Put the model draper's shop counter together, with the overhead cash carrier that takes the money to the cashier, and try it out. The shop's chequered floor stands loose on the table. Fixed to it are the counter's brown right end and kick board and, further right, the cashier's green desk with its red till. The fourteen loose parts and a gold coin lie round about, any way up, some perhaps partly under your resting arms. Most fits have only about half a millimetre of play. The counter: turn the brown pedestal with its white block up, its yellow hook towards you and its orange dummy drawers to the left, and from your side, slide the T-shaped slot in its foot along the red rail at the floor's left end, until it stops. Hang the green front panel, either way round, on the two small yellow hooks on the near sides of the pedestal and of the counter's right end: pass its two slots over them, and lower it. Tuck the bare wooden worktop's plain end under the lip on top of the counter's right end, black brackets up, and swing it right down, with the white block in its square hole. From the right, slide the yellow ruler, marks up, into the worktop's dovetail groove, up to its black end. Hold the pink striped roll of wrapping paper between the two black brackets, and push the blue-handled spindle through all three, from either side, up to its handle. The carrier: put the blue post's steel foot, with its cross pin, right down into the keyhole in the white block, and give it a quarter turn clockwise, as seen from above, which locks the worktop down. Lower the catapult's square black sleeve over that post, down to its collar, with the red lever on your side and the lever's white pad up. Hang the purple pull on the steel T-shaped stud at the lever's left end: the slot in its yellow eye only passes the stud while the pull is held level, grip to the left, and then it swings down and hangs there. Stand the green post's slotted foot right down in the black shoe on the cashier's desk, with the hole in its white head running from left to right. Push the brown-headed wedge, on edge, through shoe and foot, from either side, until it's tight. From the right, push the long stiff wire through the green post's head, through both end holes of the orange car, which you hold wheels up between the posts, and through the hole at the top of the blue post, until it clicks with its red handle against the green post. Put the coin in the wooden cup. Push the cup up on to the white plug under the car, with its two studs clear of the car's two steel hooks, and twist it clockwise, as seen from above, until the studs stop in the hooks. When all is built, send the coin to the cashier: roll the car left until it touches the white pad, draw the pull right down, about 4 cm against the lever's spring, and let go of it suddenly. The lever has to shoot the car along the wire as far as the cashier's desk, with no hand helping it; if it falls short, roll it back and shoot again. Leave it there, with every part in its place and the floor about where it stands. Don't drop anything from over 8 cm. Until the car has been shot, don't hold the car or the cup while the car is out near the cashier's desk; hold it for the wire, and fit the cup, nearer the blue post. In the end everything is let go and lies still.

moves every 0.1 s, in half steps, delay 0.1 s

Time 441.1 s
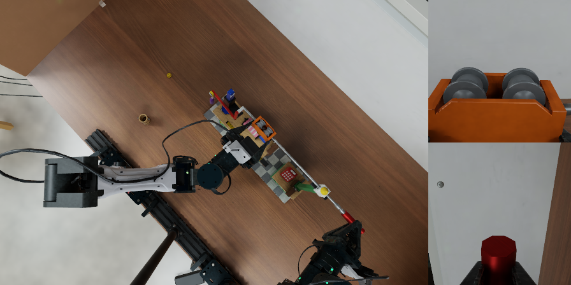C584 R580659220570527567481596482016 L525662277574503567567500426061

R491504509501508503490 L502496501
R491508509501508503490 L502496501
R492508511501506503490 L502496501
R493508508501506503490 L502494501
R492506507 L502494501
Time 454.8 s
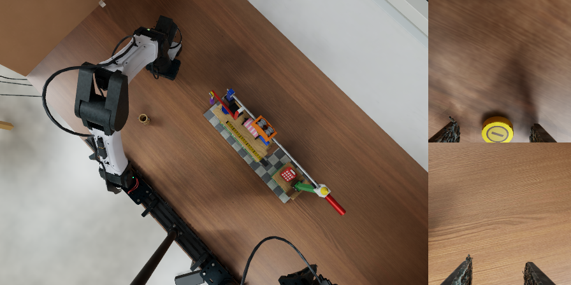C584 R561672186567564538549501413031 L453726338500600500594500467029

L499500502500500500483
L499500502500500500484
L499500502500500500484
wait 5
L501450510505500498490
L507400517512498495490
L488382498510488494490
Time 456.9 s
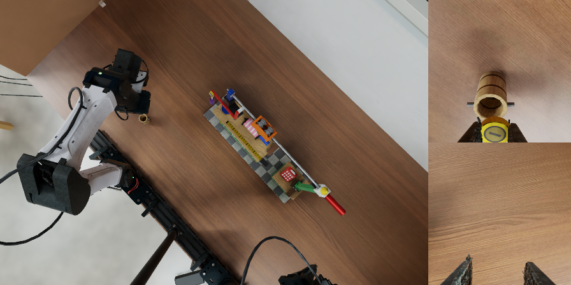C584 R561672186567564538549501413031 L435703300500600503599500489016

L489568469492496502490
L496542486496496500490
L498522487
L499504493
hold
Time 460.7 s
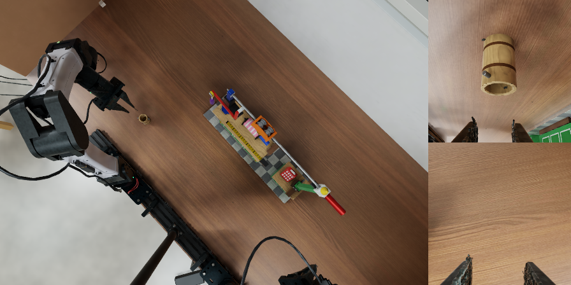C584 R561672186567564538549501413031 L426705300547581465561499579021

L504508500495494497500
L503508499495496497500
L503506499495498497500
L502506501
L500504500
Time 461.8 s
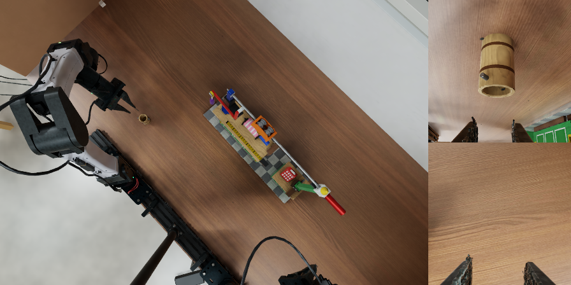C584 R561672186567564538549501413031 L426707300549580465558500581036

L536532483503504499516
L536524481
L529520484
L525516486
L522512489
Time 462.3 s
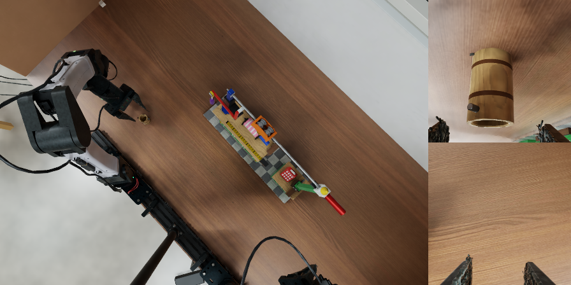C584 R561672186567564538549501413031 L432715297549579464559500581052

L516506491
L514506491502502501500
L509506491
L509508491502500501500
L508510489
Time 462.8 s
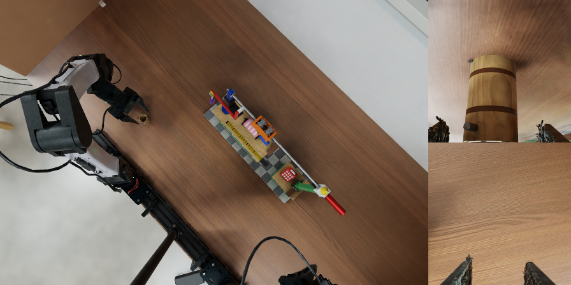C584 R561672186567564538549501413031 L433717296549579464558500581052

L507508490500500500500
L507504495
L506500497
L505500498
L506500497
L505500498
L505500498
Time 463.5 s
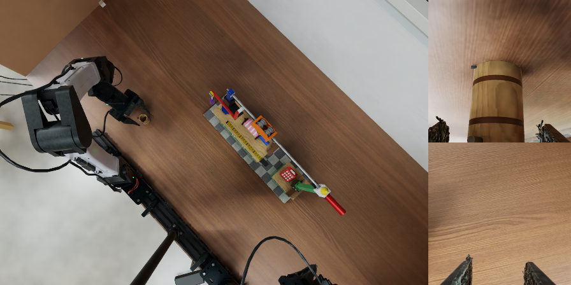C584 R561672186567564538549501413031 L433718295550579464558501582052

L504498500
hold
hold
hold
L500498500502500501460
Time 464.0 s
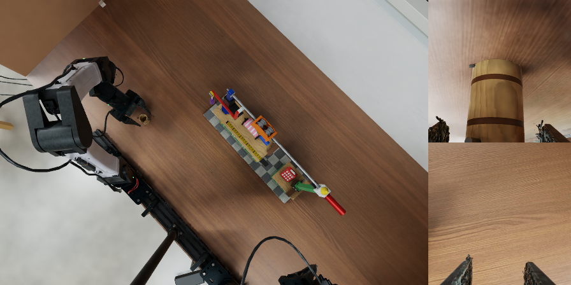C584 R561672186567564538549501413031 L434719294549579464558501581052

L500498500502500501460
L499498502502500501467
L499498502500500500471
L499500502500500500471
L499500502500500500471
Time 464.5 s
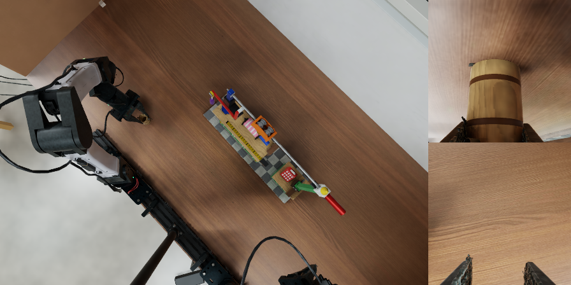C584 R561672186567564538549501413031 L434718294549579464558501581030

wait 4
R509516530498490492520 L499464506500498500490
R518532560493480483520 L500430513500496500490
R510540599495466475509 L527408535510492503490
R503556617492460473500 L553406554517488507490
R482548627496458469500 L598406550519486503490
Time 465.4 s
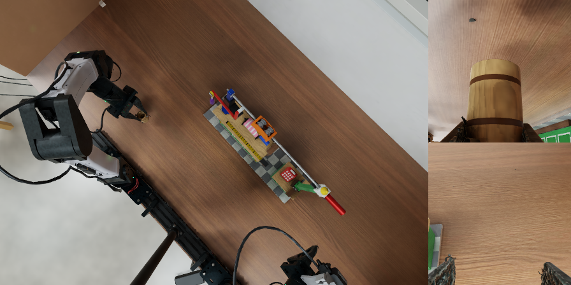C584 R564670199569550551561497421050 L436708296549580465558501582030

R463546623497458467500 L625406547518484501490
R438546614501458469500 L640404530515484492490
R426538608504460468500 L645402517511484488490
R407538593505462469500 L641400492505486482490
R396538583506462472500 L639396477502488479490
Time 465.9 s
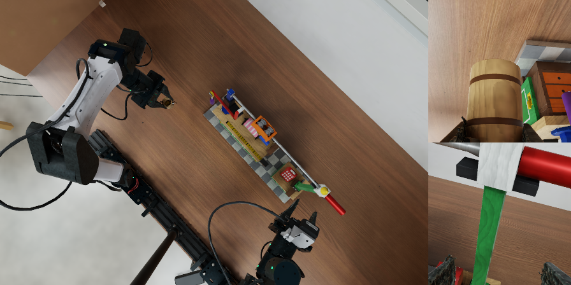C584 R552670232555521581584484447050 L465689301551583477558487581030

R385534565510464473500 L630394457499490477490
R379530555512466474500 L626390443495492475490
R371526537513466475500 L614388427489496474490
R369524527514468478500 L606386416487498473490
R368506526518468483500 L591384406485502474490
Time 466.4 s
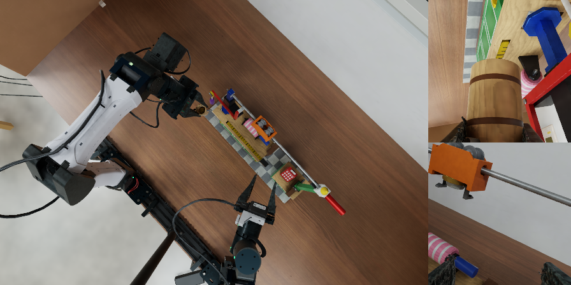C584 R524666246528493596593477471050 L491669288562575477557477579030

R367494533522468485500 L581382396482504474490
R407498543516476488500 L557408408484506480490
R447500556507486490500 L537436418484508487490
R478498540503494495500 L518464453488504493490
R485496519 L511476479492500493490
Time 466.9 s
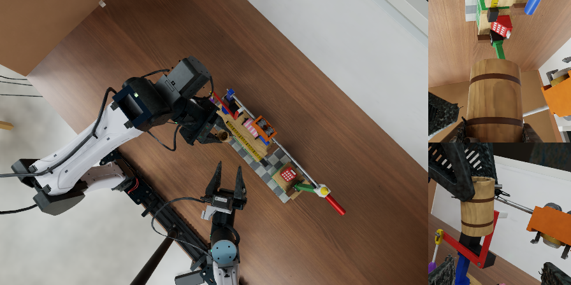C584 R507664255512479597595474482050 L501656271567566467560477577030

R489502503 L508480498497498494490
R492504502 L505482498499500493490
R492504502 L505484498
R492504502 L505486498
R492504502 L504486497
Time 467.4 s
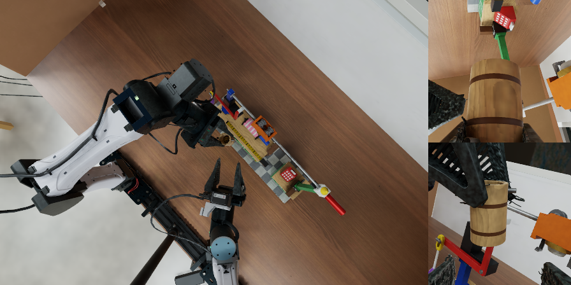C584 R506664256512479597595474483050 L502654269568565466559478578030

R495502502 L503488499
L503490499
L503494499
L500498500
hold
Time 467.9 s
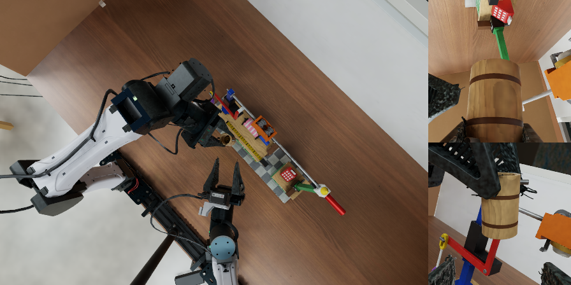C584 R505664256510479597595473484050 L503653269569563466559477577030

hold
R514496521499502502500
R525492538498504504500
R529494543497504505500
R527498539495504504500
R518500535495502504500
R512498532
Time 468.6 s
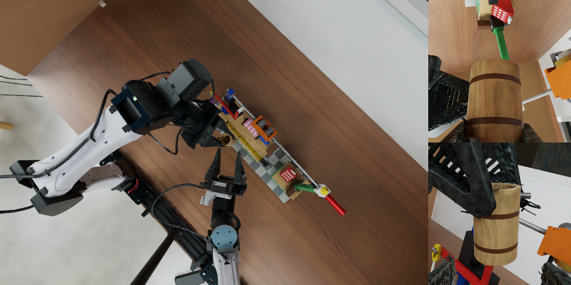C584 R506661264511479597595473484050 L503653269569563466559477577030

R514500525
R516504517
R515504515498502504500
R513504514
R512502516499502502500
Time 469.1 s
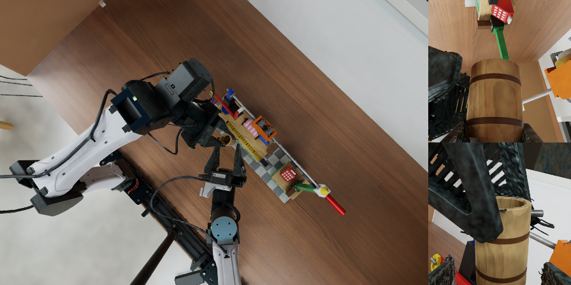C584 R506660268510478597595473485050 L503653269569563466559477577030

R509500516
R510502515
R510504510
R511508506
R512510504
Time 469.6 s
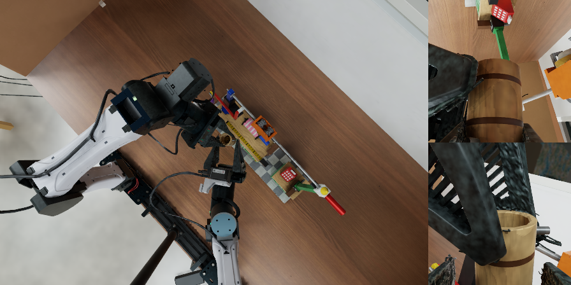C584 R505659270510477597595474484050 L503653269569563466559477577030

R512508502
R512508502
R511506501
R511504501
R509502500
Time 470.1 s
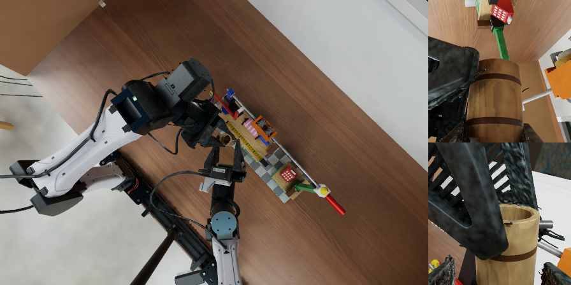C584 R506660270510479597595473484050 L503653269569563466559477577030

R504502500
hold
hold
R503500499500500500460
R503500499500500500460
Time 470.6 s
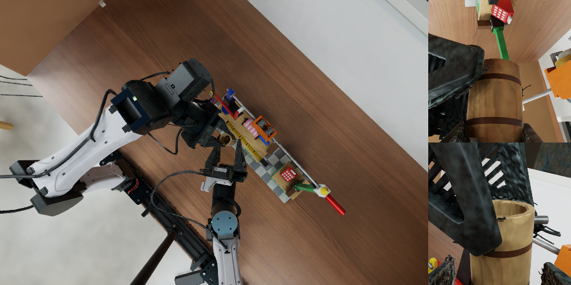C584 R506660270510479597595474484040 L503653269569563466559477577030

R500500500500500500470
R500500500500500500472
R500500500500500500472
R500500500500500500472
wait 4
L500500500500500500516
R497500501 L500500500500500500516
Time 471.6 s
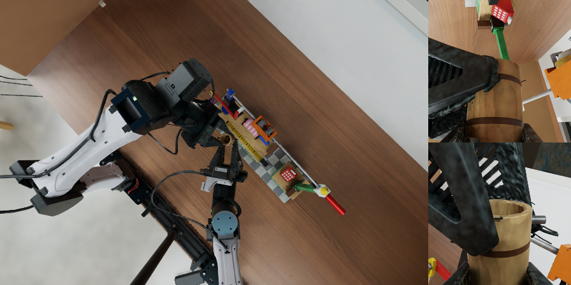C584 R507660270511479597595474484029 L503653269569563466559477577030

L500500500500500500514
hold
L482480517504502497500
L463462535506504497500
L450450546510504494500
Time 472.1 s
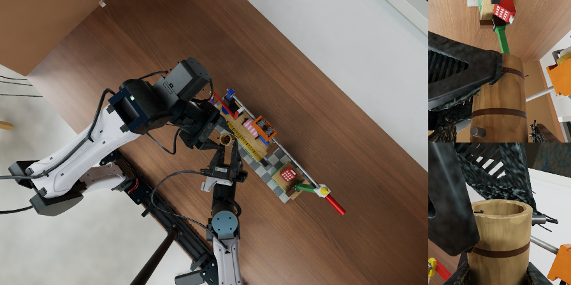C584 R507660270511479597595474484029 L499649270569564466559477577044

L452456547512506495500
L447492544532512499500
L441520546554518502500
R508532493495494509490 L438542548575524504500
R517566484491490520490 L433552548589528507500
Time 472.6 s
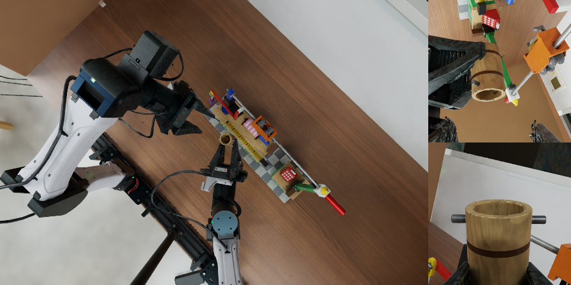C584 R507660271511479597595474484029 L489643278571566475561461569044

R540602485486490534490 L435564549593530514500
R554628488479488543490 L436572552592530520500
R564616503482490545490 L433578553590528528500
R565590515487492545490 L433576553589528532500
R554562522489494537490 L430576551587528538500
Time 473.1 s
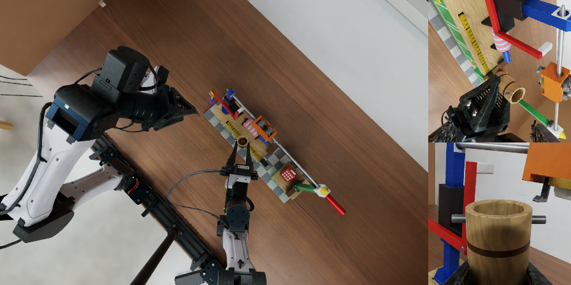C584 R520682271514492599599496486029 L477650286568573509571432519044

R545534531494496528490 L429576552586526542500
R528492529498496517490 L426578553585524548500
R516470520501496510490 L422578551582522554500
R504464509505496503490 L418576551580520559500
R502460501509498500490 L416574550578518562500
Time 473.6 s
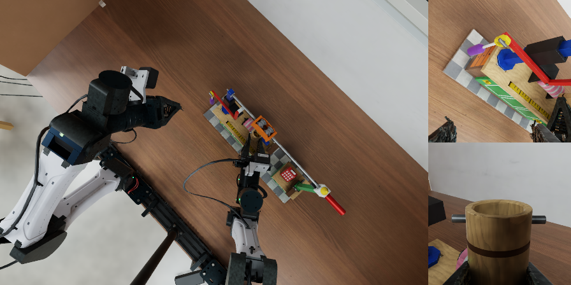C584 R527686277514500599599508486029 L466659293558570542581450470044

R500462496509498500490 L414574545572514568500
R500464496509498500490 L413576539568512571500
R500464496510498499490 L433570527549508556500
R500464496508498498490 L454566514532506542500
R500470496507500499490 L473550508514502528500
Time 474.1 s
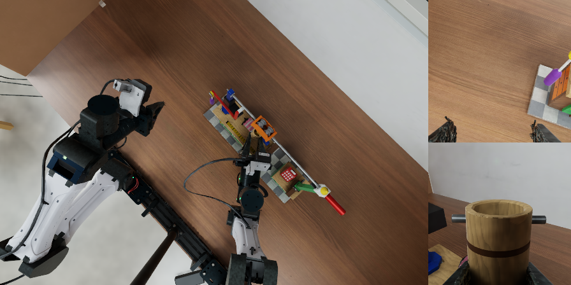C584 R526685277514499599599509486029 L455666298546560565585489449044

R500480496 L480542507505498521500
R499496497 L485532508500496516500
L486530509498496512500
L487530507497496510500
L490530506497496510500
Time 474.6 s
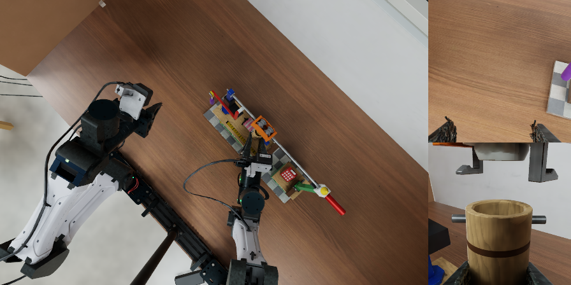C584 R526682277514496599599509487029 L454668298543560568585499447044

L491526504496496507500
L493516505497496505500
L496510503
L498506504
L499504502
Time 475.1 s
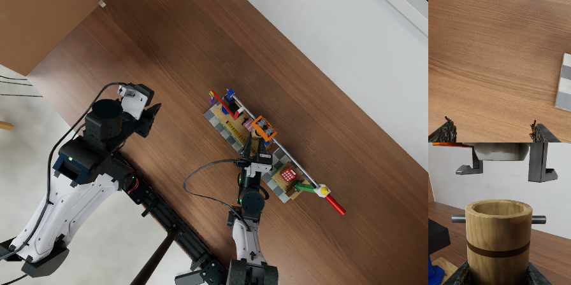C584 R526682277514496599599509487029 L452671298540562568586501448044

hold
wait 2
R501498498
R503494499499500497490
R503488499
R502484501
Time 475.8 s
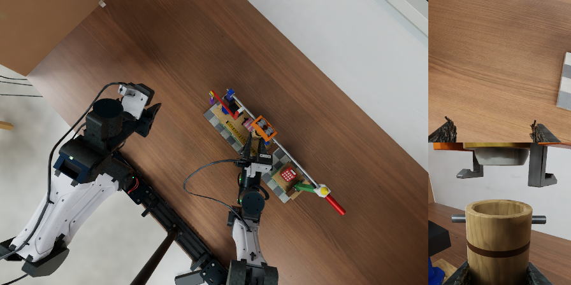C584 R526681276514495599599509487029 L452671299540562568586501449044

R504486502
R504488502
R504492502
R504494502
R504496502
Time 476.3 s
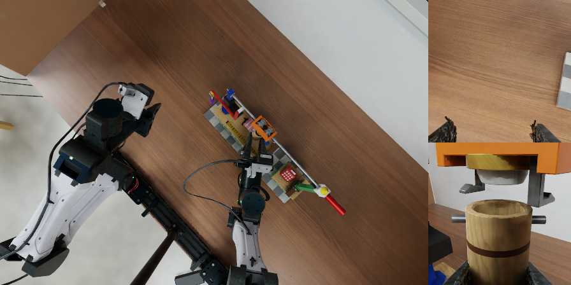C584 R526679276514496599599509487029 L452671299540562568586501449044

R503496504
R503496504
R504494502
R504492502
R503494504
R503490504
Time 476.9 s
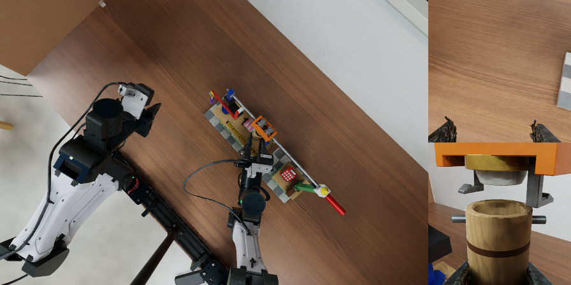C584 R527679276514496599599508486029 L452671299540562568586501449044

R503486504
R502486501
R501488503
R499494502
hold
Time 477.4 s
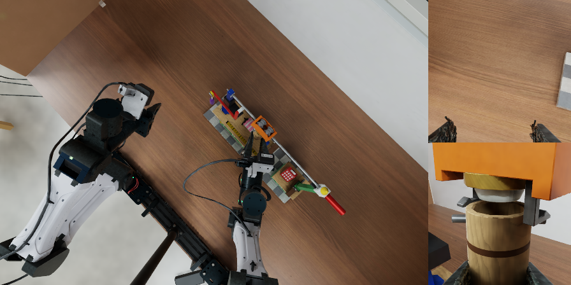C584 R527677276514496599599508486029 L452671299540562568586501449044

hold
R499496502
R502494501
R502488501
R502482501
R500482500
R499484502
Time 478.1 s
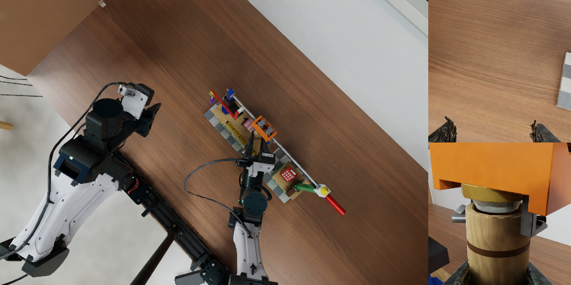C584 R527676277514497599599508486029 L452671299540562568586501449044

R499492502
R499496502
R500496500
R500496500
R500496500
R497496501
R497496501
R500496500
R499496502
R500496500
R500496500
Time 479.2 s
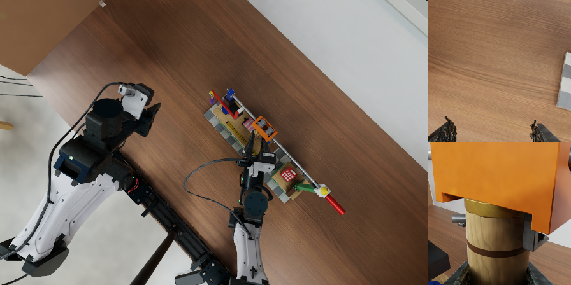C584 R527675277514496599599508486029 L452671299540562568586501449044

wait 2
R501500498499520497490
R503504495497540494490
R507520495490552493490
R509536496487554495490
R517532493488554496490
R516534491488554496490
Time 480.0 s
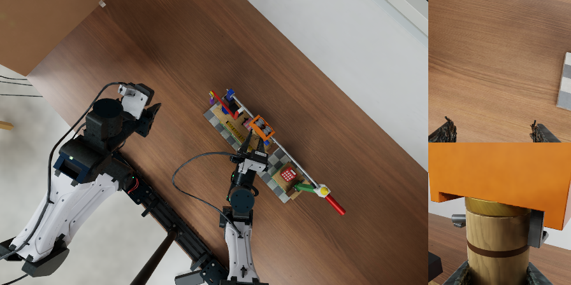C584 R526675276535498594594503465029 L452671299540562568586501449044

R512534491488554496490
R510536490488552496490
R508536489488552496490
R507536488488552498490
R505536487486552497490
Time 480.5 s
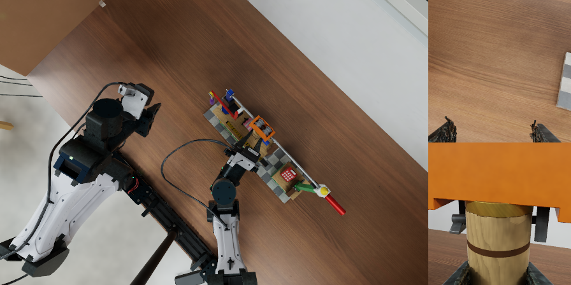C584 R527675276560498580580500440029 L452671299540562568586501449044

R503536486486550497490
R507518492494544499490
R508502498504536502490
R506504497504524502490
R502506496501516503490
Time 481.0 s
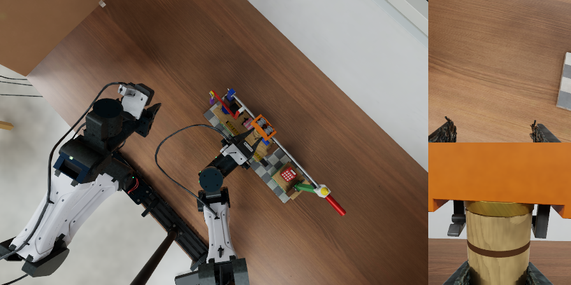C584 R527675277575498566566499425029 L452671299540562568586501449044

R500506496501512503490
R500504496502510501490
R500504496504510502490
R499506497504508502490
R499506497502506501490
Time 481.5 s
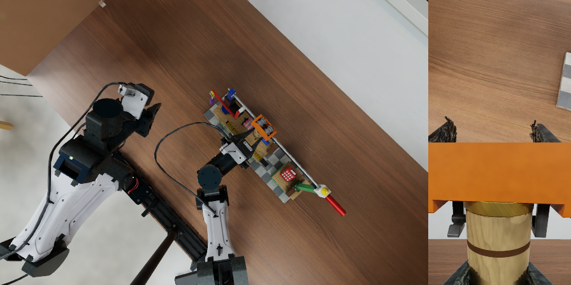C584 R527675276577499564564499423029 L452671299540562568586501449044

R499506497
R499504497
R498504499
R498504499
hold
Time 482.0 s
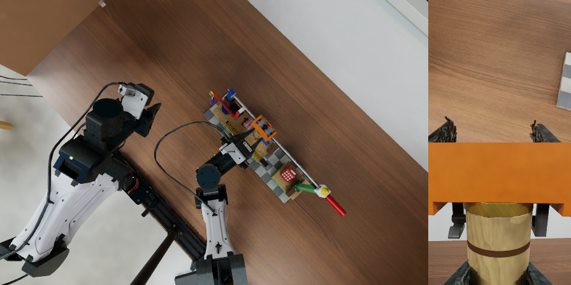C584 R527675276579498562562500421029 L452671299540562568586501449044

hold
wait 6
R500502500500500500514
R500502500500500500506
hold
R499510502
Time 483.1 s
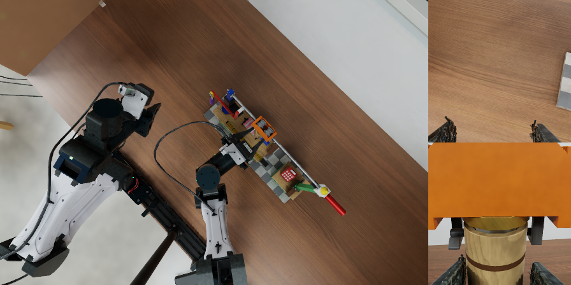C584 R528674276579497561561502421037 L452671299540562568586501449044

R496510503
R496510503
R499510502
R483508514497488501500
R473508524499480502500
R466502529504476502500
R465500531505476503500
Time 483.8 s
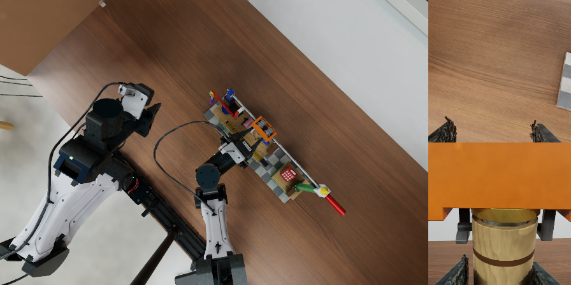C584 R527675277578498563563500422035 L452671299540562568586501449044

R468500530504478502500
R471502528502482501500
R475502525502484501500
R475504525500484500500
R476504523500484500500
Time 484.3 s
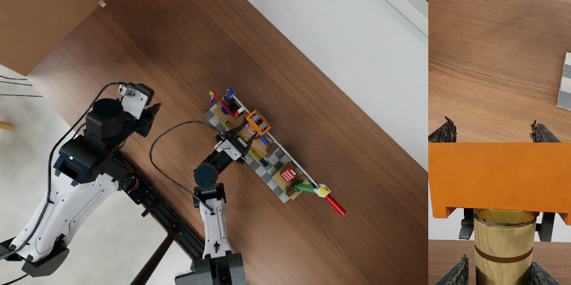C584 R523674281571498570570501429035 L452671299540562568586501449044

R479504523500486500500
R480504521502488501500
R482504517500490500500
R485504515498494499500
R489502512
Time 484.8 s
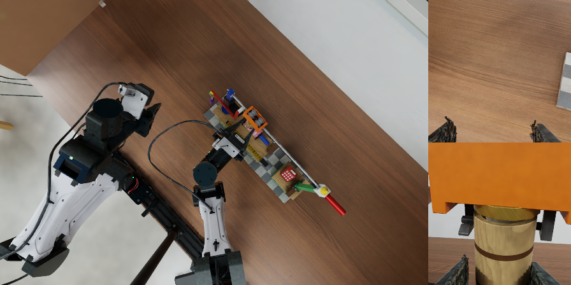C584 R521675283568498573573501432035 L452671299540562568586501449044

R490502510
R491504509
R492504507
R493504505
R495502504
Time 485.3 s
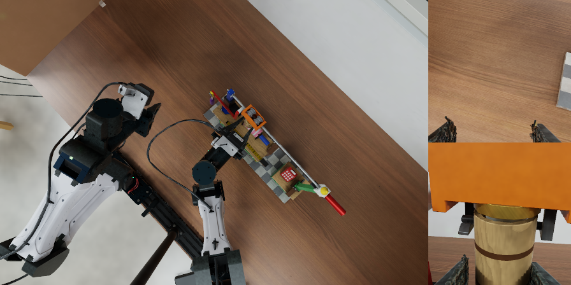C584 R520675284568498574574500432035 L452671299540562568586501449044

R496500503
hold
hold
hold
hold
R496496469498506499500 L520488497480494482482
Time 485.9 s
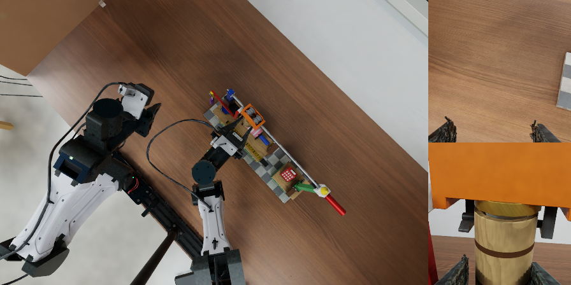C584 R520675284567498574574500433035 L452671299540562568586501449044

R496492436496512495500 L540478497461488467482
R483498423496510495500 L558476502439480458491
R478488422499510497500 L567474507430472453500
R510458435501512498500 L569482507423466456500
R543434441501516498500 L567486511422462460500
